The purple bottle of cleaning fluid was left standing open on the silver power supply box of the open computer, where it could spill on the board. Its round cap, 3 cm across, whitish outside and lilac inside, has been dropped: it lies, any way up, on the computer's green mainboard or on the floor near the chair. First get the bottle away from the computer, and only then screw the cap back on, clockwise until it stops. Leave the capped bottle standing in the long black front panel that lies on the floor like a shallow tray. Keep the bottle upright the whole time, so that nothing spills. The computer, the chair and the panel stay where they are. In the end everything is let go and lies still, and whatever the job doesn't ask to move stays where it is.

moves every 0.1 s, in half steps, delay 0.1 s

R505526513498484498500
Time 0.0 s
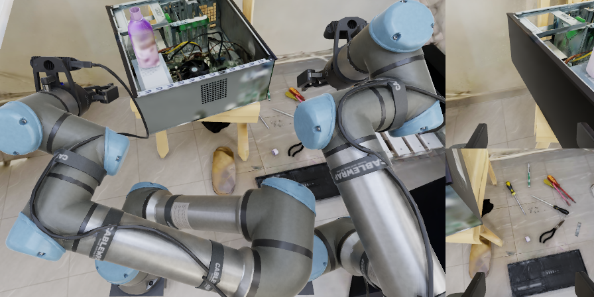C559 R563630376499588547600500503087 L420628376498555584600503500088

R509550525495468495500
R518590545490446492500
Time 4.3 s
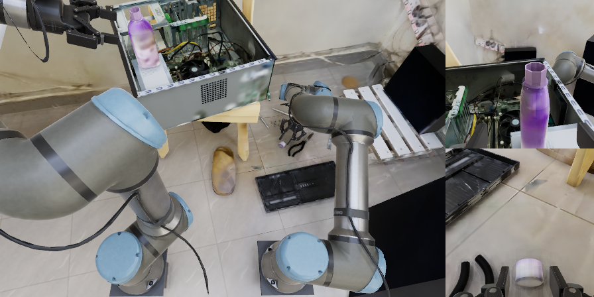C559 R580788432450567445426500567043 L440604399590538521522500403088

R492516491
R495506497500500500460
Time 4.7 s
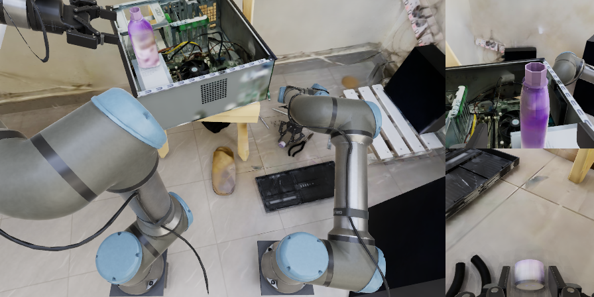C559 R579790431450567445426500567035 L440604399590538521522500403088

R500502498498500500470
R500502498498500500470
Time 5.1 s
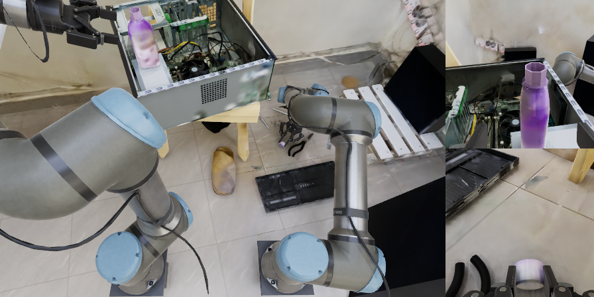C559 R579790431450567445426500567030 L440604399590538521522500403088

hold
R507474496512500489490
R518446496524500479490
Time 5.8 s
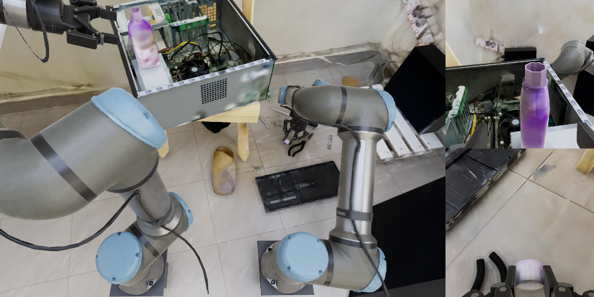C559 R584783430462582457426501568030 L440604399590538521522500403088

R540488496525504474490
R542494493525504474490
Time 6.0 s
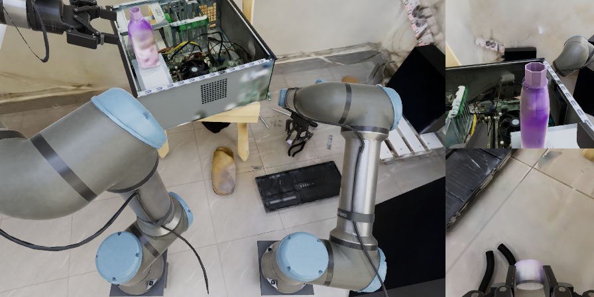C559 R588782430468588464427501569030 L440604399590538521522500403088

R543496493523504475490
R542496495524504477490
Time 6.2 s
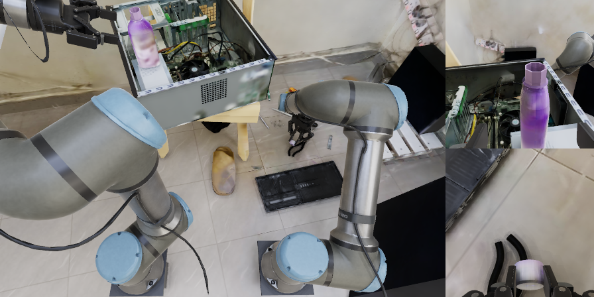C559 R592782429475593472428502570030 L440604399590538521522500403088

R542496495523504475490
R544496495525504474490
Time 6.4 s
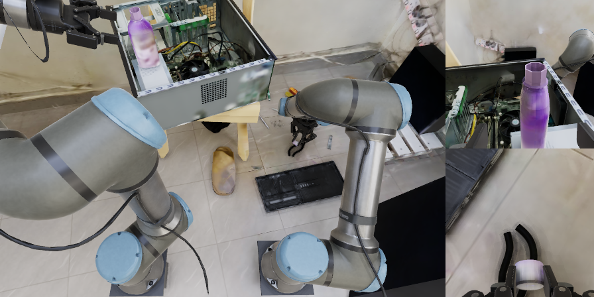C559 R596782429482596479429502571030 L440604399590538521522500403088

R543496493525504474490
R543496493525504474490
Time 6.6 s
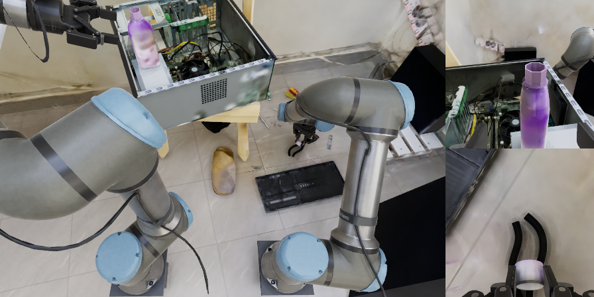C559 R600782428490599487430503572030 L440604399590538521522500403088

R542496493523504475490
R542496495523504475490
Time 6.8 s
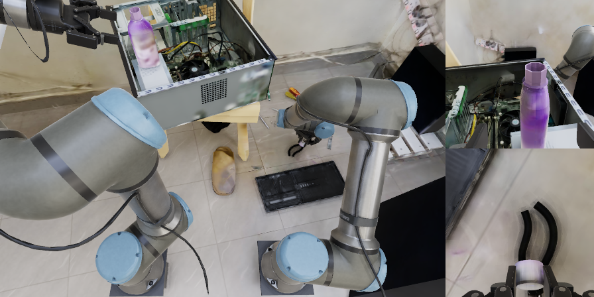C559 R604782427498600494432502573030 L440604399590538521522500403088

R542496495526504476490
R544496495525504474490
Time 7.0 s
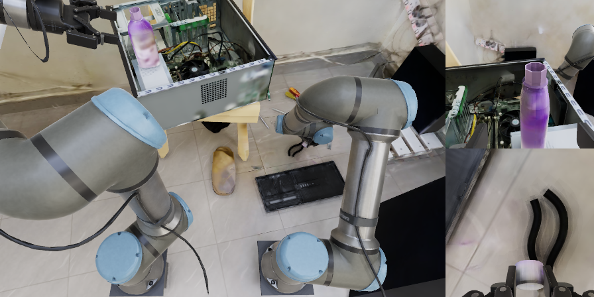C559 R607782427505600502433502574030 L440604399590538521522500403088

R540498494524504477490
R538502494522504477490
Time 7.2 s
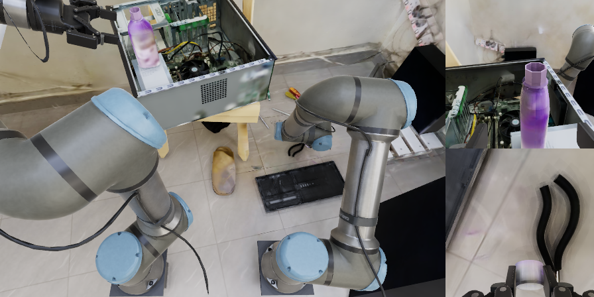C559 R611782426513599510434501575030 L440604399590538521522500403088

R533506491520504479490
R533504493520504478490
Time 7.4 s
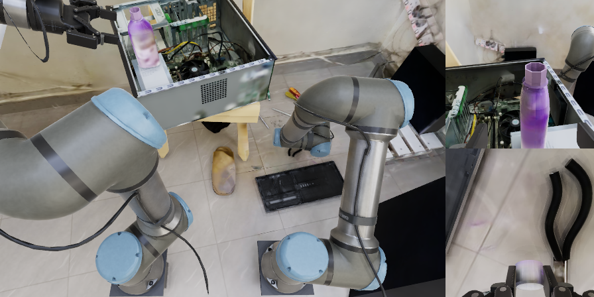C559 R615782426520597516435501576030 L440604399590538521522500403088

R531518494521502475490
R529530494521500475490
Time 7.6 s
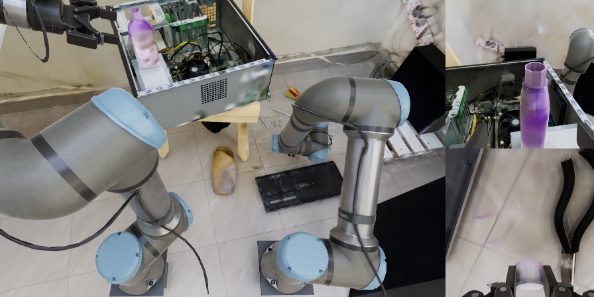C559 R618782426527594522436500577030 L440604399590538521522500403088

R521542494520500478490
R515540495516500480490
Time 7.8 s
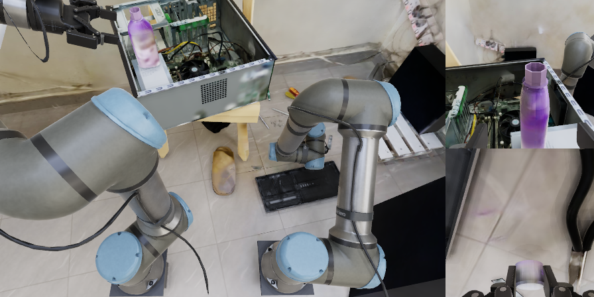C559 R621785425535589529436500577030 L440604399590538521522500403088

R507530496510500488490
R504518497503500493490
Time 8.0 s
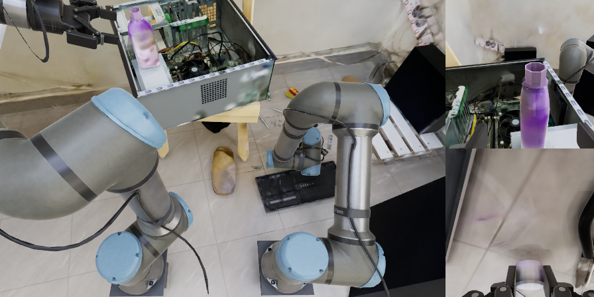C559 R622789425540586533436500577030 L440604399590538521522500403088

R500506502500500500514
R500504500500500500514
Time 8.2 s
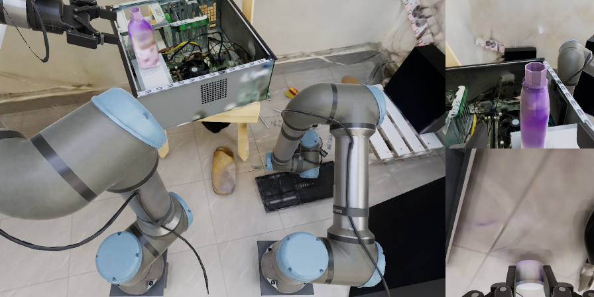C559 R622790425541585534436500577030 L440604399590538521522500403088

R500502500500500500514
R500500498500500500507
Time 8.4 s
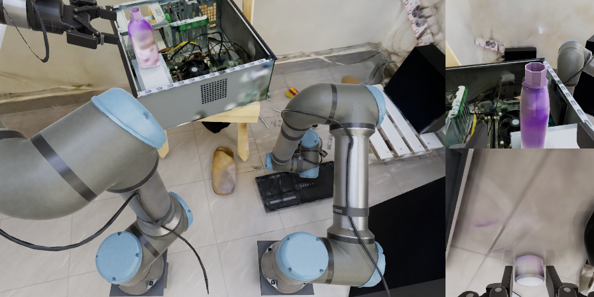C559 R622790425541585534436500577040 L440604399590538521522500403088

R500500498
hold
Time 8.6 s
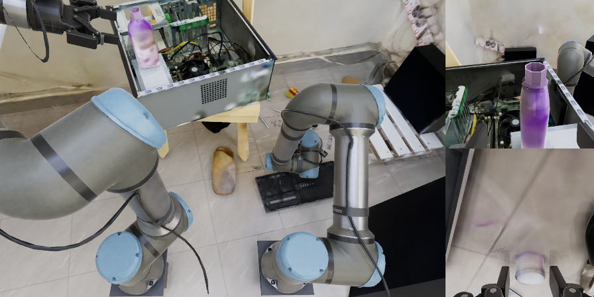C559 R622790425541585534436500577043 L440604399590538521522500403088

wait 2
R500502500490500510500
R500502502480500522500
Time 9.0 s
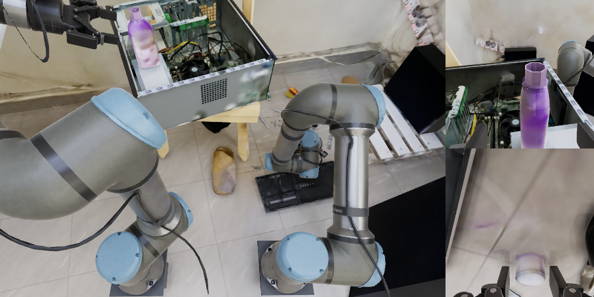C559 R622791424540585533436500577043 L440604399590538521522500403088

R501500504475500530500
R501498504479500527500
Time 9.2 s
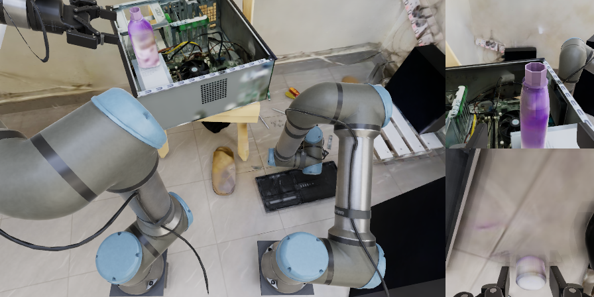C559 R622791424534590527436501577043 L440604399590538521522500403088

R500500502481500524500
R500500502479500525500
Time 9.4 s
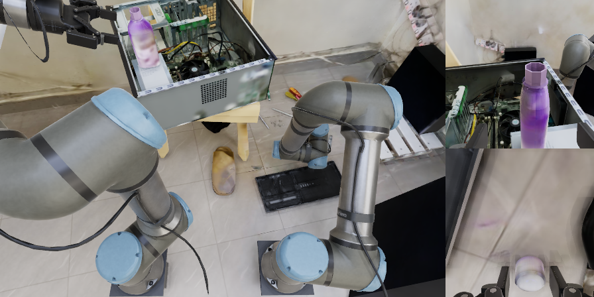C559 R622791424526594521436501577043 L440604399590538521522500403088

R500500502475500530500
R500498502472500534500
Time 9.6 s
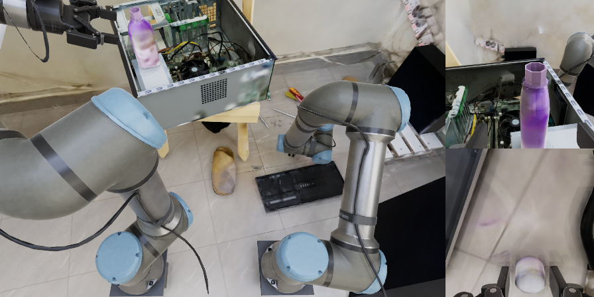C559 R622792424518597514436501577043 L440604399590538521522500403088

R500500502477500529500
R500504502482500522500
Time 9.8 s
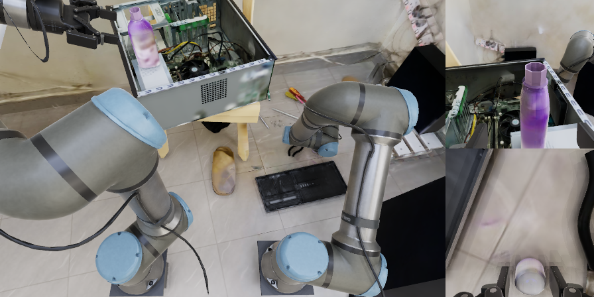C559 R622792424507600505436501577043 L440604399590538521522500403088

R500504500492500510460
R500504500495500505460
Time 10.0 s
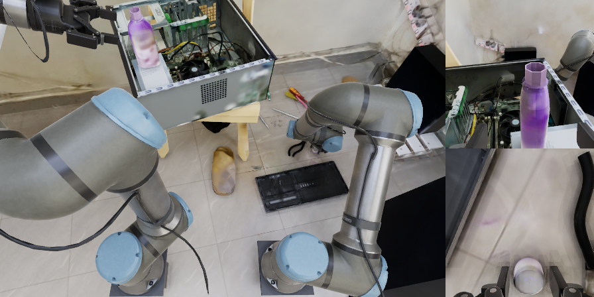C559 R621792425502600501436500577042 L440604399590538521522500403088

R500502498500500500460
R500502500500500500470
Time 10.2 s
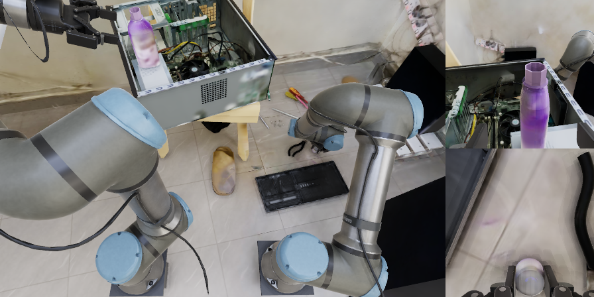C559 R621792425500600500436501577030 L440604399590538521522500403088

R500502500500500500470
R500502498500500500470
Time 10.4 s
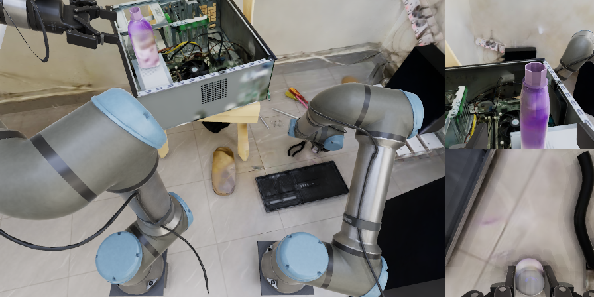C559 R622792425500600500436500577030 L440604399590538521522500403088

hold
hold
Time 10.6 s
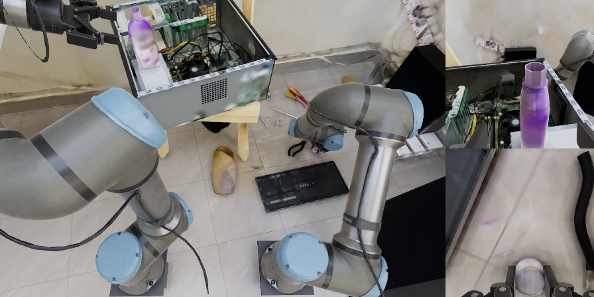C559 R621792425500600500436500577030 L440604399590538521522500403088

hold
hold
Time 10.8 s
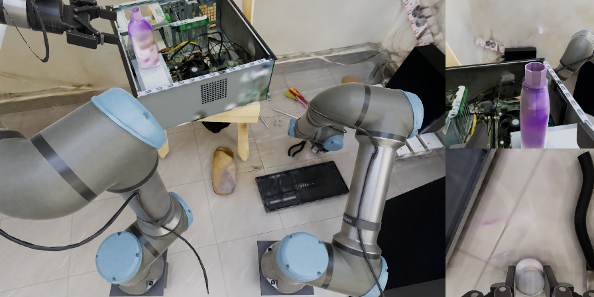C559 R621792425500600500436500577030 L440604399590538521522500403088

R500470500 L514510499500502500495
R500438498 L528522498500502500495
R495398476500514500490 L543528499500502500493
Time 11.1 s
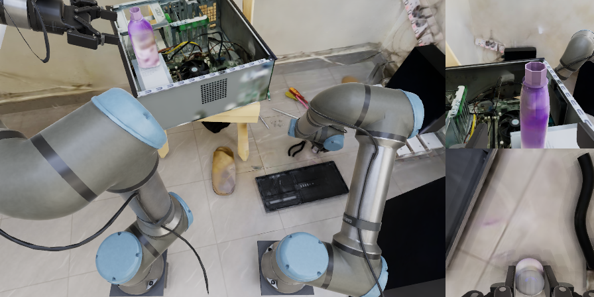C559 R621790424500600500436500577030 L441605399590537521522500402085

R491382457500528500490 L545526501
R486376433500542500490 L546524505
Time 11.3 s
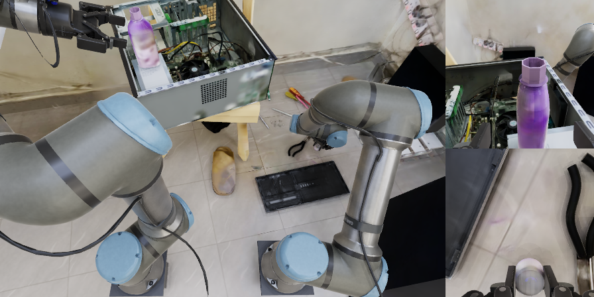C559 R621781422500600500440501580030 L445607399591537520522500402082

R485380428500546500490 L546526507
R485382419500550500490 L536518507500502500482
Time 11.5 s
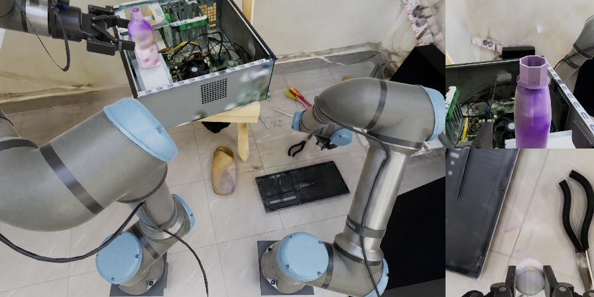C559 R619770416500600499451501587030 L449610400591537520522500402080

R486382421500550500490 L525510503500502500482
R486384421502550500490 L511502502500502500460
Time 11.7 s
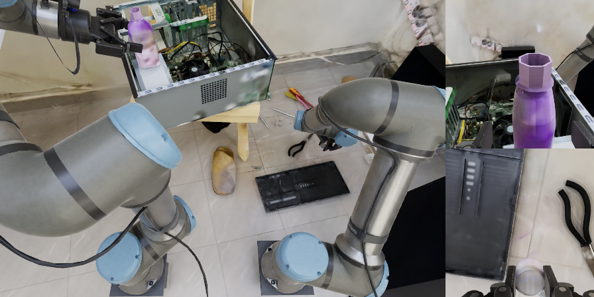C559 R618760409500600499465501594030 L452611400591537520521500402071

R484384422502550500490 L504502501500500500460
R483384420502550500490 L502500500500500500460
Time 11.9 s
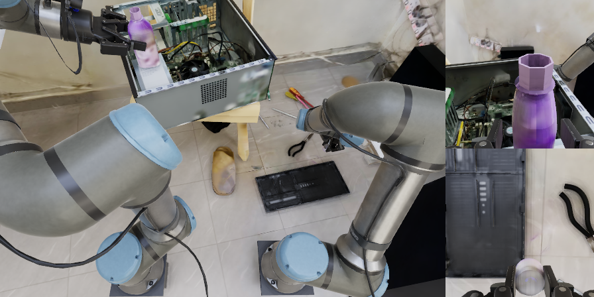C559 R617750401500600499480501598030 L452612401591537519521500402053

R483386420500550500490 L502500500500500500460
R486404431500542500490 L502500500500500500463
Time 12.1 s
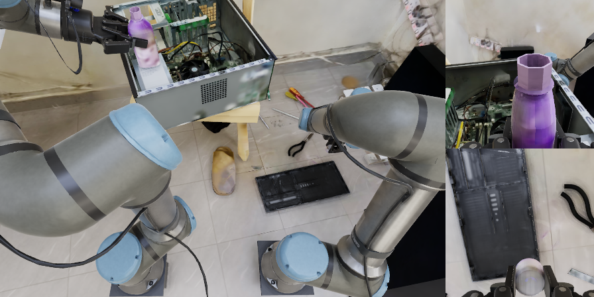C559 R615739394500600500496500600030 L453612401591537519521500402037

R489422445500534500490 L502500500500500500464
R494458471500518500490 L502500500500500500464
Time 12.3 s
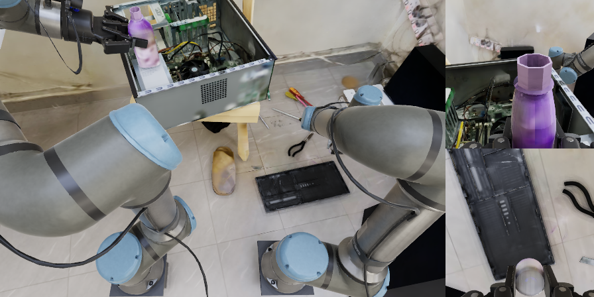C559 R614731388500600499509501600030 L453612401591537519521500402037

R500480488500508500490
hold
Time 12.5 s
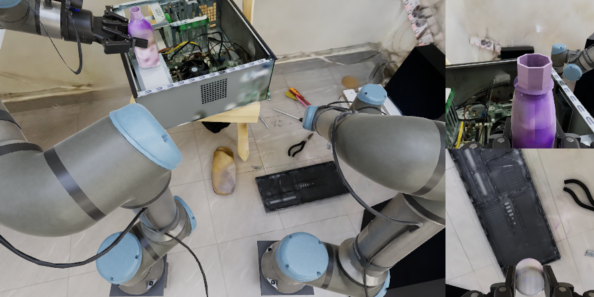C559 R613727385500600500514500599030 L453612401591537519521500402037

hold
hold
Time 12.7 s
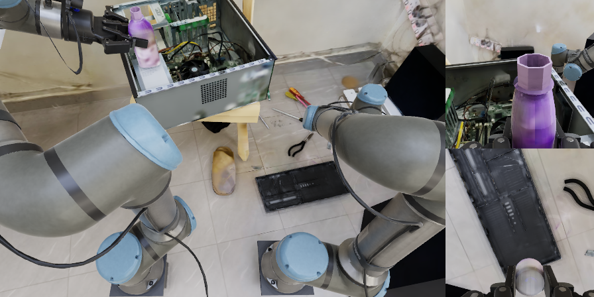C559 R613727385500600499514501599030 L453612401591537519521500402037

hold
L500466500500490500490
L500434500500478500490
L517410476502468500490
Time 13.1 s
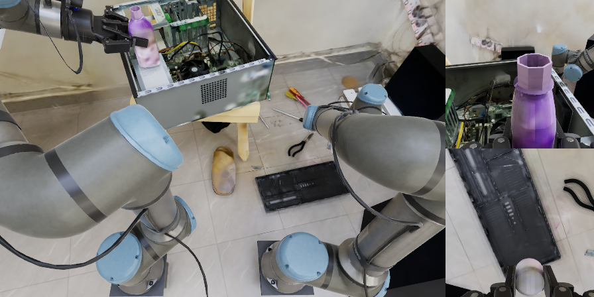C559 R613727385500600499514501599030 L453609401590537522524500403037

L536416448502466500490
L563448411502476500490
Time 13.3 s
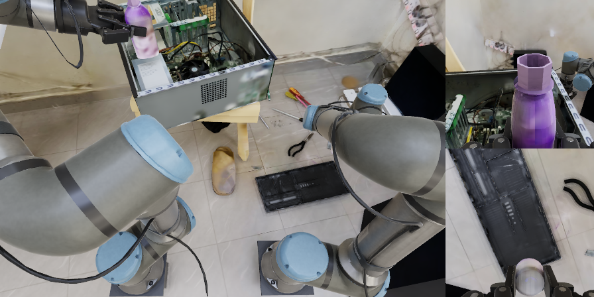C559 R613727385500600499514501599030 L455601398588537531533500406037

L574478395500484500490
L583504387500490500490
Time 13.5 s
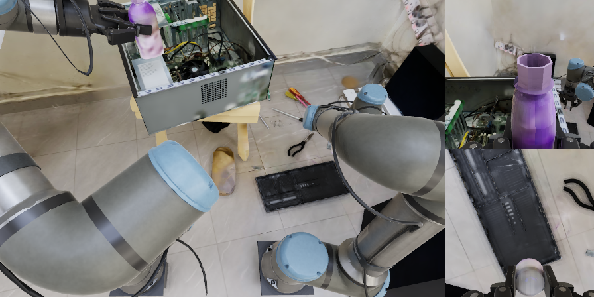C559 R613727385500600499514501599030 L460596390585537538540500409037

L585508386500488502490
L592526399500488502490
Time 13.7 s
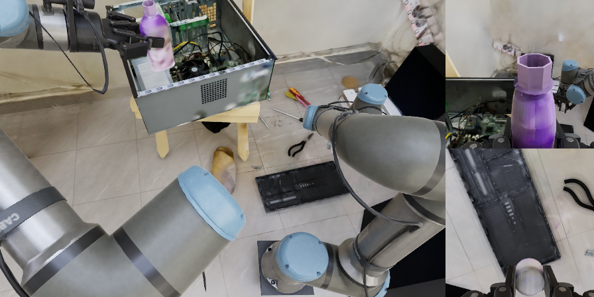C559 R613727385500600499514501599030 L468597380584537540543500410037

L595542409500488500490
L599568435500492500490
